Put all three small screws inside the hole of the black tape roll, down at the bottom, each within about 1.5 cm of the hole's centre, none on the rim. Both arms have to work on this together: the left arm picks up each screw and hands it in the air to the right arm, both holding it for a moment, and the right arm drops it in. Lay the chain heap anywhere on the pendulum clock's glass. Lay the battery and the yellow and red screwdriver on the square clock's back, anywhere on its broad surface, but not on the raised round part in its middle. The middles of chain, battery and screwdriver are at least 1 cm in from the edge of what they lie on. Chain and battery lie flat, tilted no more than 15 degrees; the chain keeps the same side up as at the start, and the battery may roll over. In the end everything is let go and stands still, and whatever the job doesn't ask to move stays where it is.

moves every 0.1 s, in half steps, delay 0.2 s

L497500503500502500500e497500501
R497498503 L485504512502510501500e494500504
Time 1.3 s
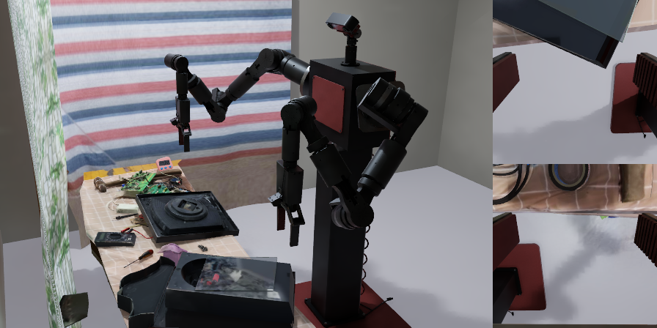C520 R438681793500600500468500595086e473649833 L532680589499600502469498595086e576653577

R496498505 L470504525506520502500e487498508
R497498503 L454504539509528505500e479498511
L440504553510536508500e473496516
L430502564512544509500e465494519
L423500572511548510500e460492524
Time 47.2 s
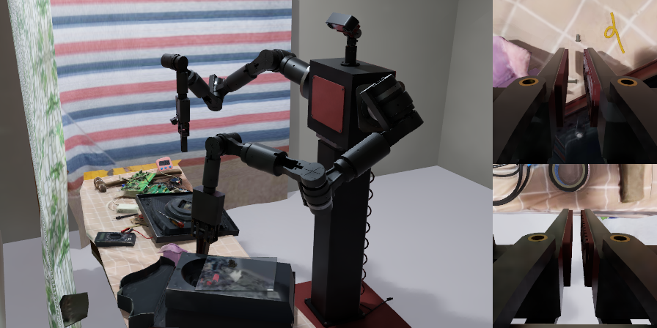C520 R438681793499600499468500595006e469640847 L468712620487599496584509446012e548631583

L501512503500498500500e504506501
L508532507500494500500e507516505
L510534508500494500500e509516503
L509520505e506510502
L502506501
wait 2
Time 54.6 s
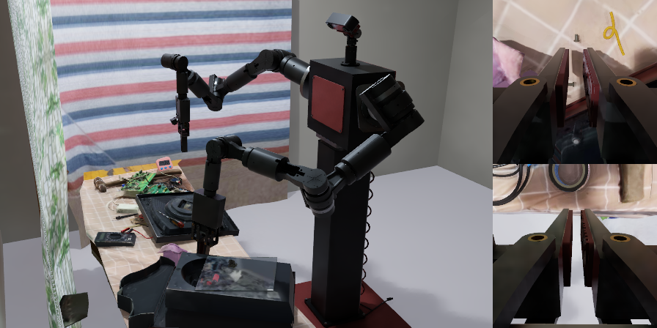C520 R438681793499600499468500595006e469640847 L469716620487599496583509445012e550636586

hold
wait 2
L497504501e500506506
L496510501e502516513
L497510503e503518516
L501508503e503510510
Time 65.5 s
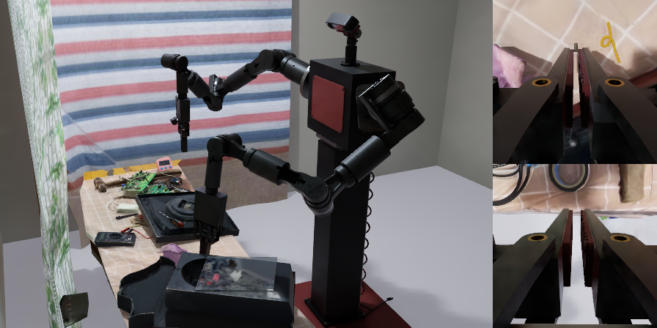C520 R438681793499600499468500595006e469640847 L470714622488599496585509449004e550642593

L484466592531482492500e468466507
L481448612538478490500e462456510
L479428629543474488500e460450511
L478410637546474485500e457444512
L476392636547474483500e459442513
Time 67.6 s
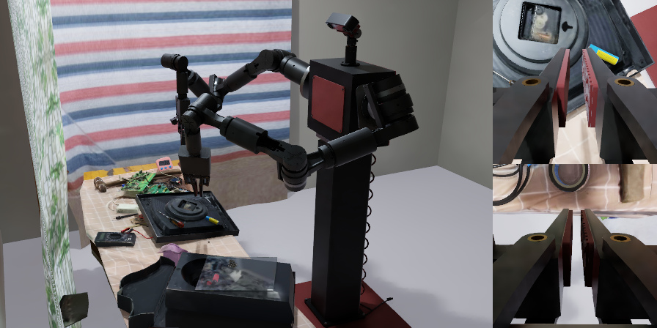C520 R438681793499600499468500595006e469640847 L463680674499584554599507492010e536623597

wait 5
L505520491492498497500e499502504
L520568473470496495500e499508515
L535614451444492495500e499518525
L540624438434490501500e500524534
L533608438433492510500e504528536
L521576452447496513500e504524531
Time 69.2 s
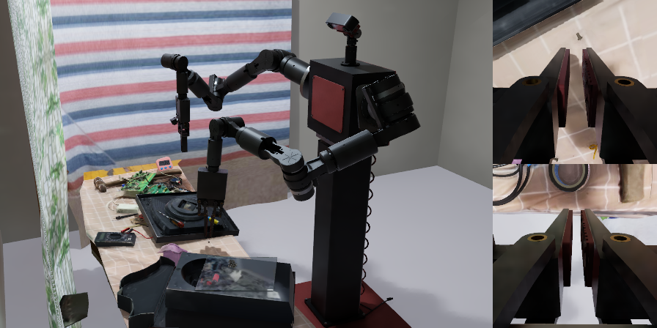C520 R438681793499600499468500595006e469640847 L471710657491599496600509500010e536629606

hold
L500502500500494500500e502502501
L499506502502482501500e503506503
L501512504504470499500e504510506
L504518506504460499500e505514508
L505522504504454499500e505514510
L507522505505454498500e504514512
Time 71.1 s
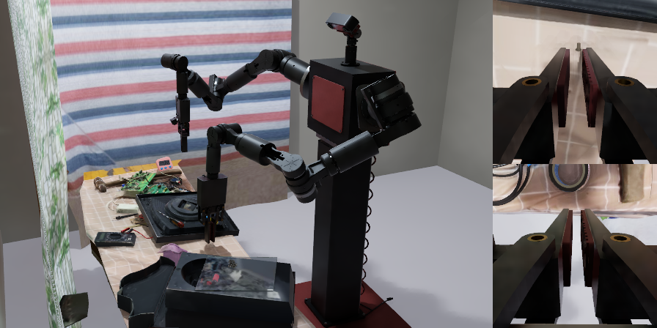C520 R438681793499600499468500595006e469640847 L472717659494600496584507554010e538635610

hold
hold
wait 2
L499502497e502504501
L499508496e505510504
L501510496e507512505
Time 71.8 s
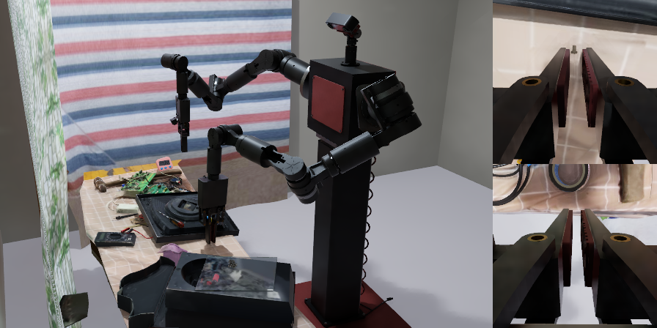C520 R438681793499600499468500595006e469640847 L473718659494600496584507554010e539637611

L501508498e505508504
hold
hold
hold
hold
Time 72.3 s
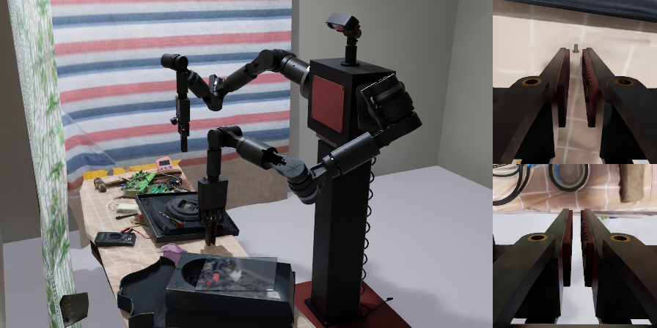C520 R438681793499600499468500595006e469640847 L473719659494600496584507554010e540638612

L500500500500500500495
L500500500500500500495
L500500500500500500495
L500500500500500500496
hold
hold
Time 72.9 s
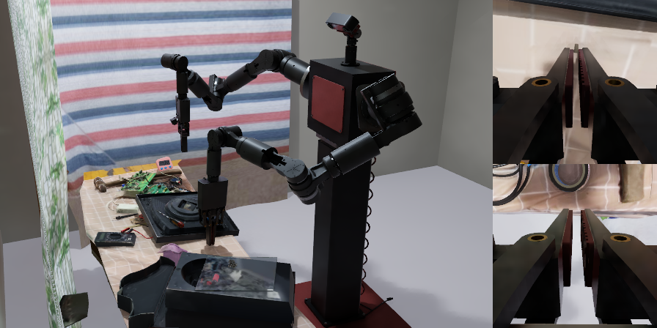C520 R438681793499600499468500595006e469640847 L473719658494600496584507554004e540638612

L500500500501500498506
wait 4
L500492500
L500486500
L501478498
L499472496
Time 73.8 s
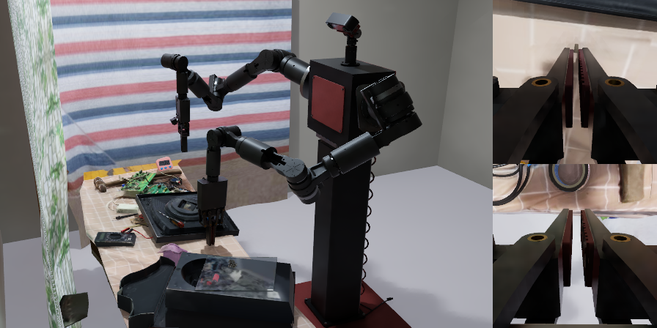C520 R438681793499600499468500595006e469640847 L473719658495600496584506554004e540638612

L499472496
L499484497
L498494499
hold
hold
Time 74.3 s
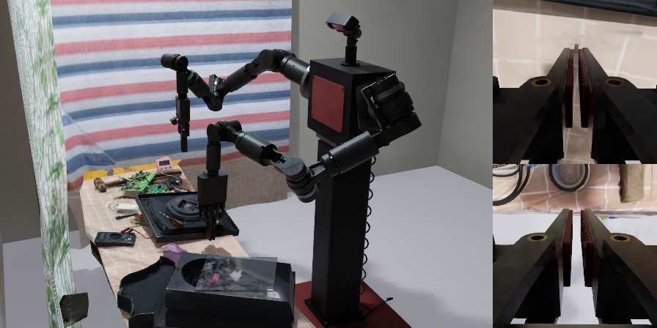C520 R438681793499600499468500595006e469640847 L473714658495600496584506554004e539636611

L499496504502502501500e499498496
L498490510510510497500e497492490
L495478519517518493500e492484487
L490462533526522492500e487474483
L485446541534526495500e485466476
L479428548539528499500e487462472
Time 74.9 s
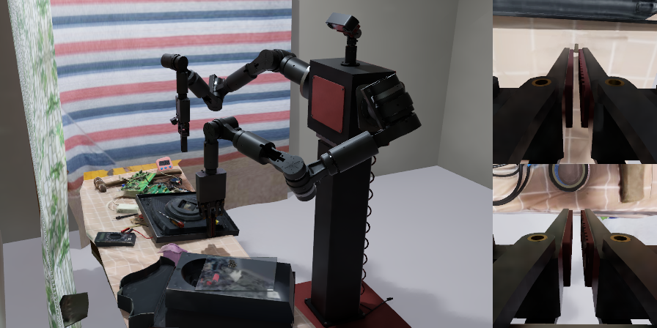C520 R438681793499600499468500595006e469640847 L473710663499600509591497542004e538633609

L472408554544528503500e487458472
L469394557546528508500e489458472
L464386553546526513500e491460473
L463382548543522516500e492462476
L467390539539518516500e495468479
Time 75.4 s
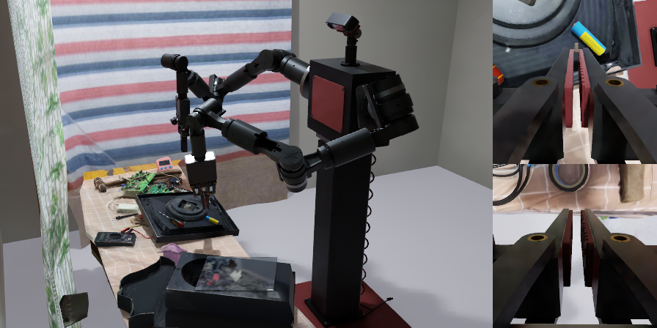C520 R438681793499600499468500595006e469640847 L467686677503589546599491511004e535624602

L473410527529512515500e495476483
L482442515516506508500e497486490
L494476506507502505500e499492497
L497494501
hold
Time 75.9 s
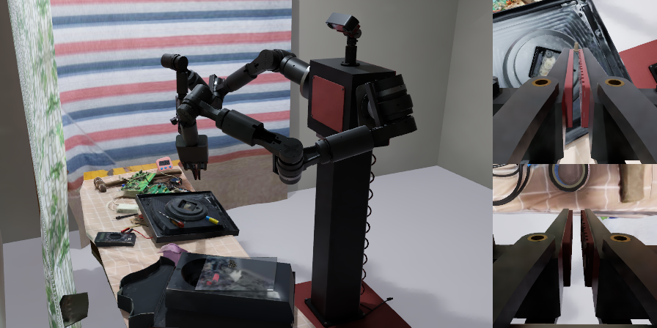C520 R438681793499600499468500595006e469640847 L461667684500577564600501500004e533618599

hold
hold
R500500500500500500506
R500500500500500500506
R500500500500500500505
hold
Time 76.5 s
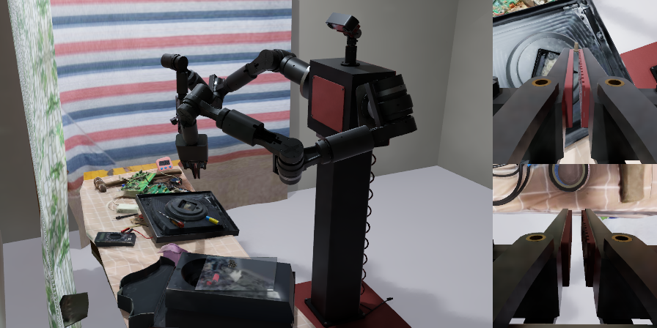C520 R438681793499600499468500595009e469640846 L461667683500577564600501500004e534618598

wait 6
R498502489498496499500e499500496
R497510461493486502500e502508488
R497516420483472505500e506516479
R501520379476458508500e511526470
R505518346468450512500e514532461
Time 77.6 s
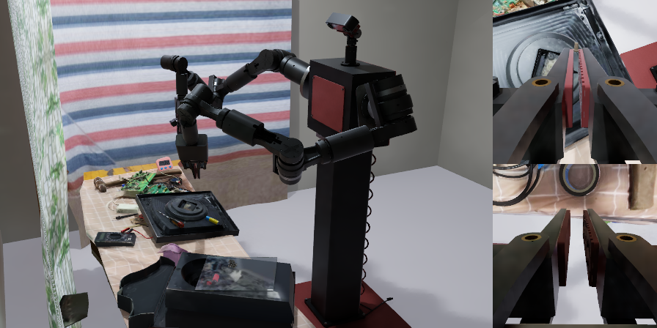C520 R437683785498600494458505591010e470642844 L461667683500577564600501500004e534618598

R516510321462444516500e518536451
R528496306459440519500e519536447
R542478292458438523500e522532440
R554460294457442525500e523530438
R564446300456444527500e524528439
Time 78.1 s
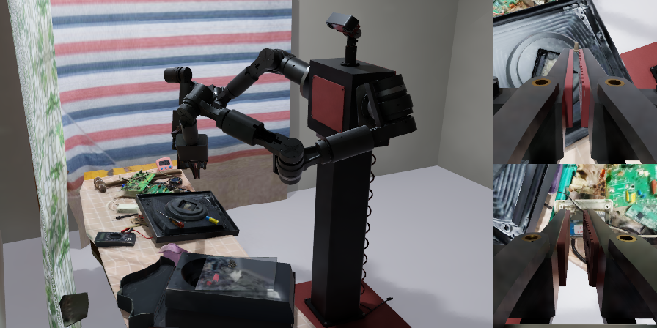C520 R441683739495591459416518551010e474649833 L461667683500577564600501500004e534618598

R570434319458450527500e522524444
R569430346461458524500e522518451
R565432373467466522500e519516458
R552446408475476516500e516510468
R531468450486488510500e509506482
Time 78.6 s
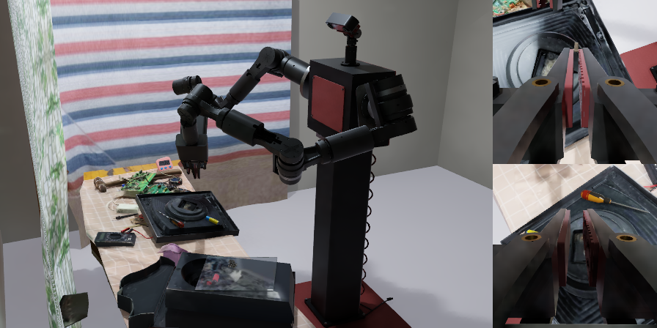C520 R457667696499570428400505506010e479655820 L461667683500577564600501500004e534618598

R514486479495496502500e505502493
R504496495
hold
hold
hold
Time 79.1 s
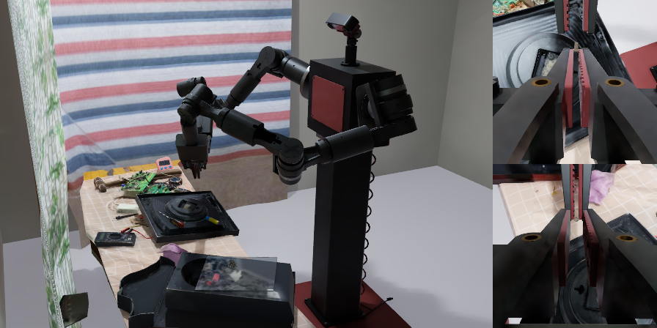C520 R461662689501564424400501500010e481656816 L461667683500577564600501500004e534618598

hold
R500506500e503504503
R499516497e509508505
R499516496e509508503
R501512498e505506504
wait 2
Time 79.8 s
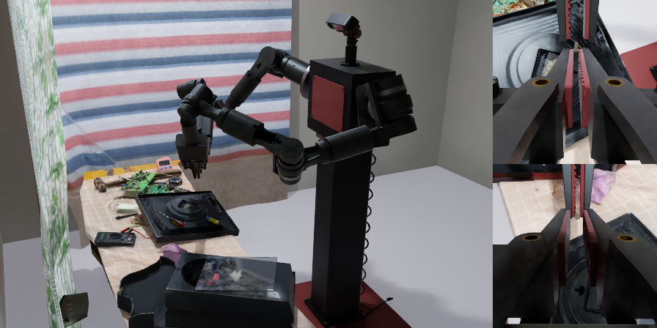C520 R462664688501564424400501499010e482657816 L461667683500577564600501500004e534618598

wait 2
R499502497e500500500
R496504492e501500496
R496504492e501502496
R499502496e503502499
hold
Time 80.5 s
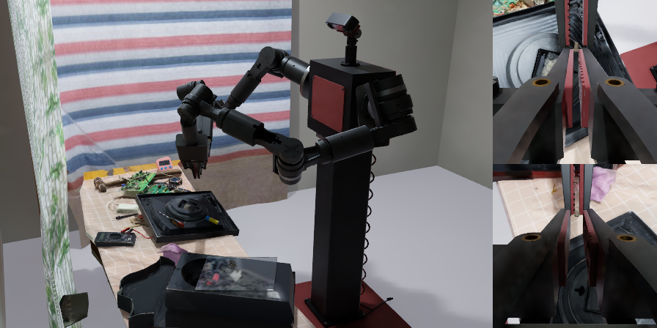C520 R461666687501565424400501499010e482657816 L461667683500577564600501500004e534618598

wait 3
R501498498e500500500
R499496496e499500497
R499496496e499500496
Re501500498
hold
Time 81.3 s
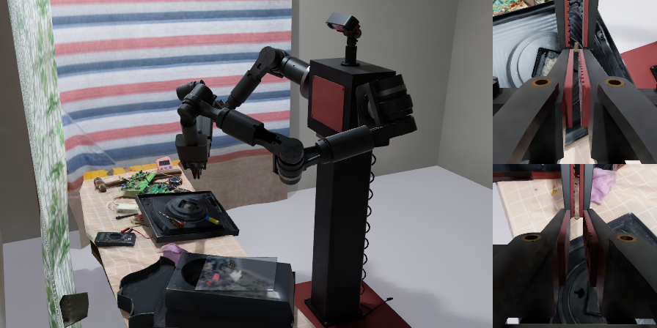C520 R461665686501565424400501499010e482657816 L461667683499577564600501500004e534618598

hold
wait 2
R500500500500500500495
R500502500500500500495
R500500500500500500495
hold
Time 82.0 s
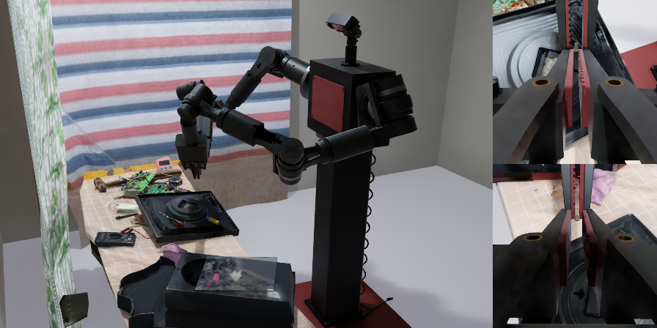C520 R461665686501565424400501499001e482657815 L461667683499577564600501500004e534618598

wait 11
L500500500500500500514
L500500500500500500511
L501492492500500500508
L500484483
L500484483
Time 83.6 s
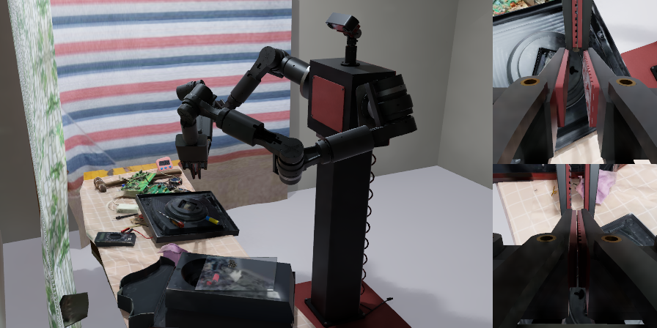C520 R461665686501565424400501499001e482657815 L461667683500577564600501500012e534618598

L499492491
hold
hold
hold
R488522521506500502500e495498513
